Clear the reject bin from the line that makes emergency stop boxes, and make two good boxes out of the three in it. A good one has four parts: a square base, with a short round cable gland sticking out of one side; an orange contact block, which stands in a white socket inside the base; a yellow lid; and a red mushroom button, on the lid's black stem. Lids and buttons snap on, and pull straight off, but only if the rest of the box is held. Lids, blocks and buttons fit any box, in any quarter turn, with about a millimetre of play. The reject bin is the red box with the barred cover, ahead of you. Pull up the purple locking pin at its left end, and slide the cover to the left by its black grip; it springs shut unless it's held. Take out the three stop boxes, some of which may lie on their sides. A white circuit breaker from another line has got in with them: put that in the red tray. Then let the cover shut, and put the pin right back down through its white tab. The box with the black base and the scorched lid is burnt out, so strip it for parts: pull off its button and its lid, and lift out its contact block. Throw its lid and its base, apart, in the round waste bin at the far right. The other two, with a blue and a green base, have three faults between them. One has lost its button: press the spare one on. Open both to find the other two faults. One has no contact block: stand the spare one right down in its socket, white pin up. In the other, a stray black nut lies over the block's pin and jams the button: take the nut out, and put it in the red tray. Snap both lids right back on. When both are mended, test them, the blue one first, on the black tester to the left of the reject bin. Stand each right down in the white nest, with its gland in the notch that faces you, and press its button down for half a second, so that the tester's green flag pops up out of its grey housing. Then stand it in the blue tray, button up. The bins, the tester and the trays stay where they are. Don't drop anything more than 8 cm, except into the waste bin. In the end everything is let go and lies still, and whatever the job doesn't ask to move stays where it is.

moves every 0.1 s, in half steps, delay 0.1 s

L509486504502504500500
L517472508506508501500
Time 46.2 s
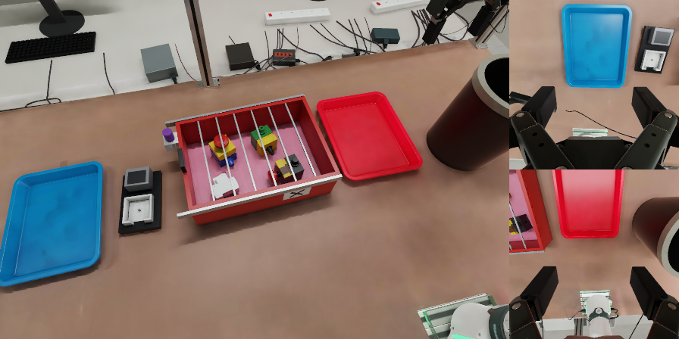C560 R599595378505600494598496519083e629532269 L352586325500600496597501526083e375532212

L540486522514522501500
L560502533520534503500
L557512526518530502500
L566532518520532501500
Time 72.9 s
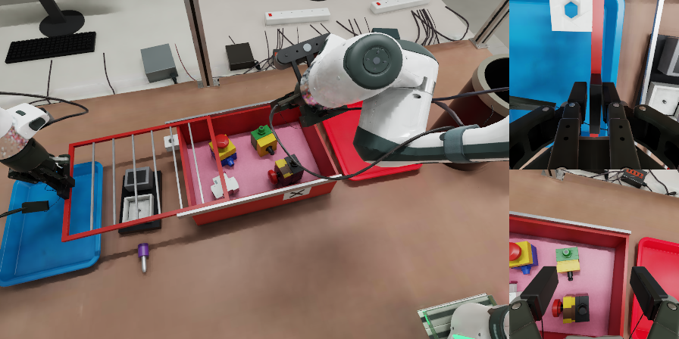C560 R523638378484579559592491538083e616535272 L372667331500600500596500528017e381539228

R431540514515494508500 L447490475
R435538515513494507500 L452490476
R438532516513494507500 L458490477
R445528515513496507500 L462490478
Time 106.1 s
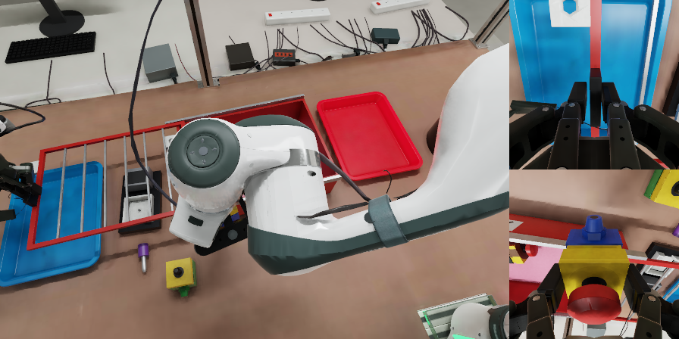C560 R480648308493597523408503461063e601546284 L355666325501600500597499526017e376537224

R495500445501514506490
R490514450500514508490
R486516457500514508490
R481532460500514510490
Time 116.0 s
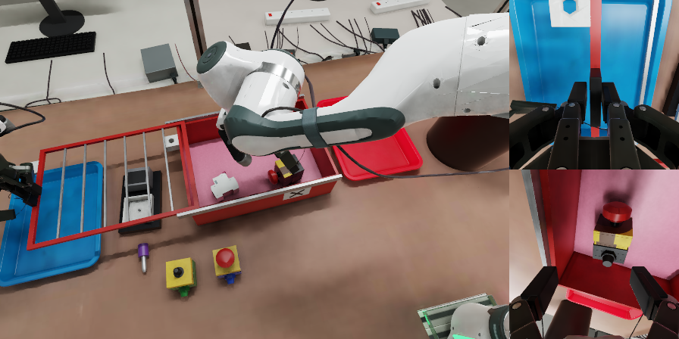C560 R522666350543590497458522588082e591563297 L355666325501600500597499526017e376537224

R493524513497516497500
R492524508499512498500
R492524506499512496500
R494524507499512496500
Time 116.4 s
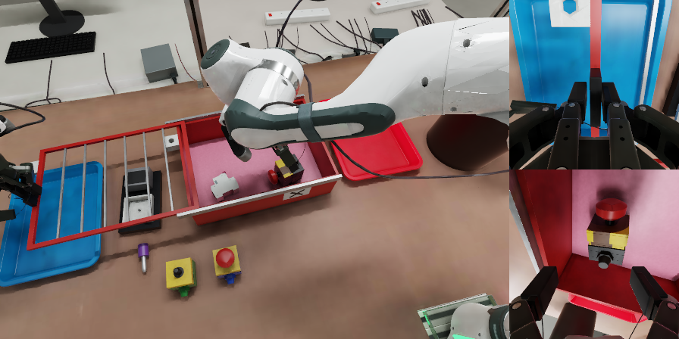C560 R523668352543590494463523590082e590566299 L355666325501600500597499526017e376537224

R494524507499512498500
R494520507499510498500
R493516504499508498500
R489510503499508498500
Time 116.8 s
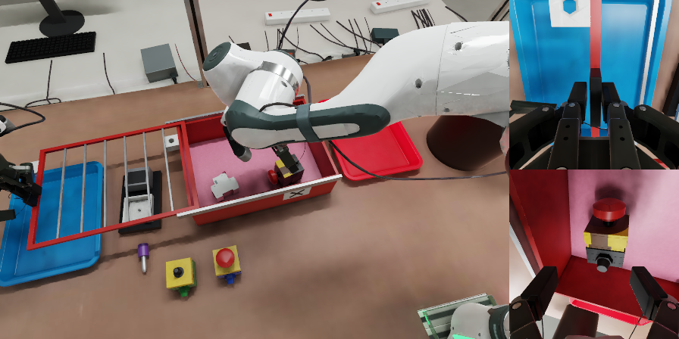C560 R523671353543590493465524591082e590568300 L355666325501600500597499526017e376537224

R489508503500508498500
R489506501500506498500
R489506501499506498500
R491506502
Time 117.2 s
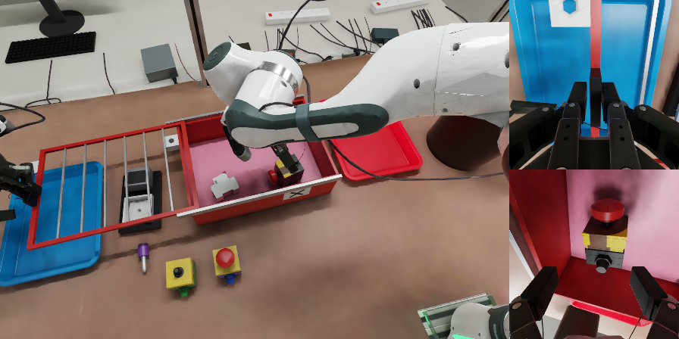C560 R523671353543590492466524591082e589569300 L355666325501600500597499526017e376537224

R491504502
R491502502
R496500501
hold
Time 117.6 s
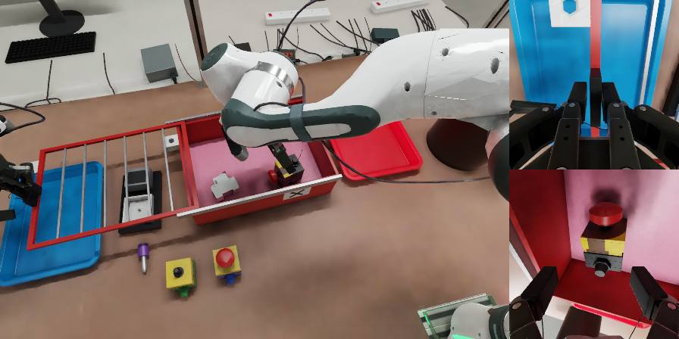C560 R522673353544589491468525591082e588571300 L355666325501600500597499526017e376537224

R502496500
R504496501
R504498499
R504498499
R504498499
R504498499
R504498499
R504498499
R504498499
R504498499
R504498499
R504498499
R504498499
R504498499
R502498499
R502498499
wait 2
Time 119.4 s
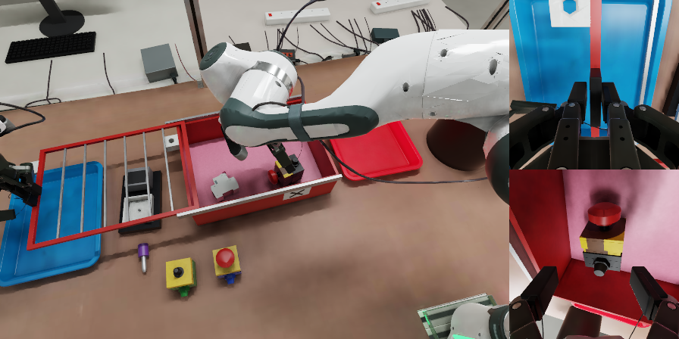C560 R522672354544589491468525592082e587571300 L355666325501600500597499526017e376537224

hold
hold
hold
R498510500
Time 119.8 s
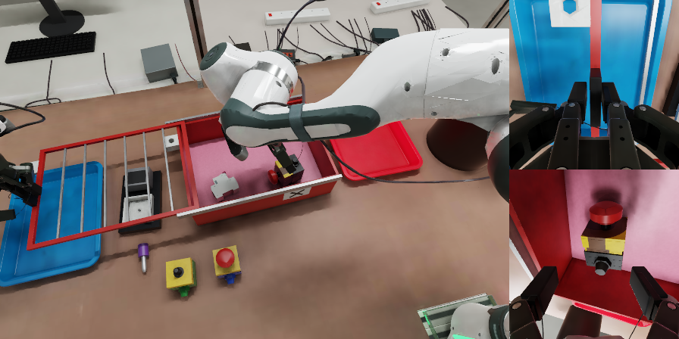C560 R522672353544589491468525591082e588571300 L355666325501600500597499526017e376537224

R498520500
R498532501
R495542503
R493548504
R490552506
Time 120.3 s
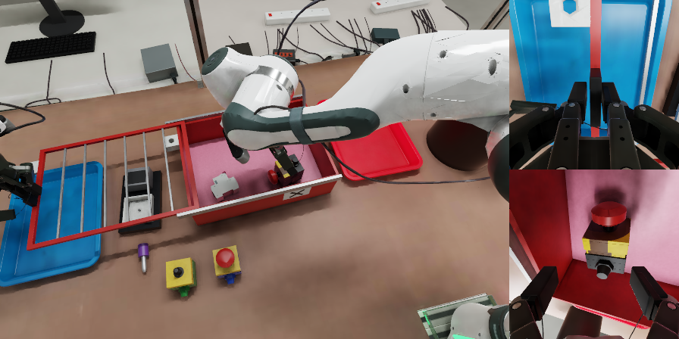C560 R523674352545589491468526591082e588571300 L355666325501600500597499526017e376537224

R488556507
R486560507
R485562509
R485560509
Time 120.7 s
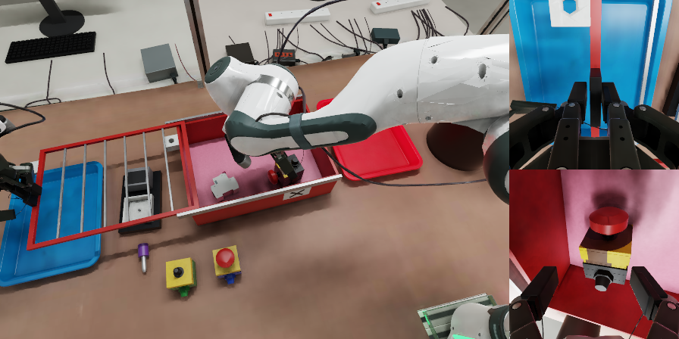C560 R524680352544589490467526591082e587572301 L355666325501600500597499526017e376537224

R485548511
R485544511
R485538513506502501500
R485538513506502501500
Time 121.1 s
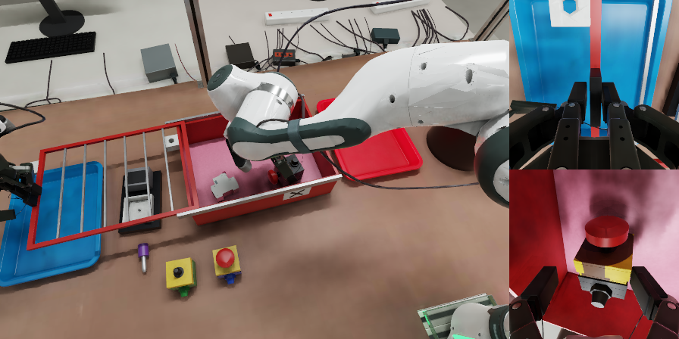C560 R524685352544589489467527591082e587574302 L355666325501600500597499526017e376537224

R485536513506502501500
R486538513506502499500
R486540513506502499500
R486538513506500499500
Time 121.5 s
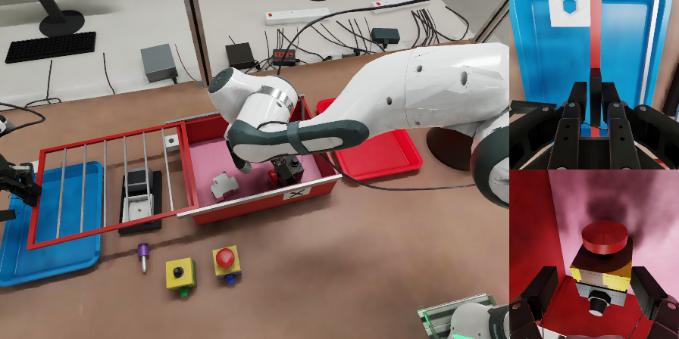C560 R524687352544589489468527591082e587575302 L355666325501600500597499526017e376537224

R485534513506500499500
R484528515506500499500
R484522515508500500500
R484520515508500500500
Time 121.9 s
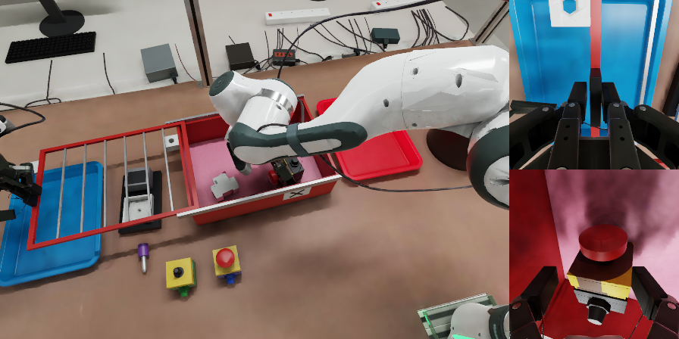C560 R524689351544589489468527591082e587576303 L355666325501600500597499526017e376537224

R484520515508500500500
R486520515508500500500
R488518514506500499500
R491514512
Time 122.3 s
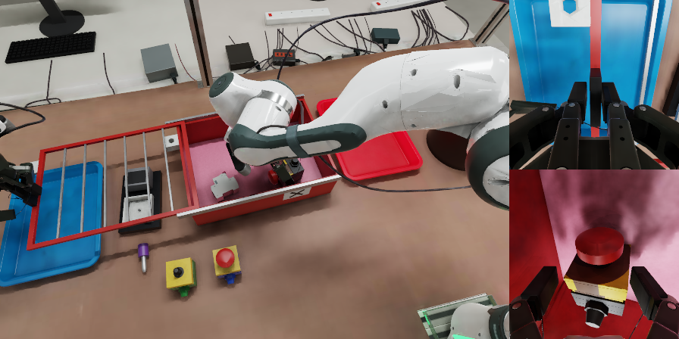C560 R523690352543590490468526591082e586577303 L355666325501600500597499526017e376537224

R491508510
R491502510
R494498507
R499496504
